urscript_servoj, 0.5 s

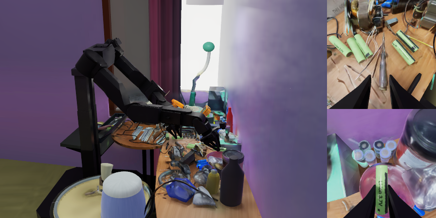R joints -52 17 4 -36 -13 -6 50, 686 -401 93, 60 -18 -78, -29 -96 0, 17. L joints 47 5 -76 65 46 13 -42, 477 -203 56, 42 -55 -72, -79 -61 0, 28. Camera 570 -1825 810, -10 93 -34, 99 11 0
servoj([-0.9026, 0.2918, 0.0681, -0.6318, -0.2337, -0.1065, 0.8717]) # right
rq_move(211) # right
servoj([0.8215, 0.0804, -1.3222, 1.1330, 0.7968, 0.2319, -0.7273]) # left
rq_move(182) # left

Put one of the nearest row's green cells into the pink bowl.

servoj([-0.9040, 0.2874, 0.0685, -0.5438, -0.2373, -0.0883, 0.7849]) # right
rq_move(255) # right
servoj([0.8167, 0.1338, -1.3359, 1.0108, 0.7960, 0.1951, -0.6606]) # left
rq_move(180) # left
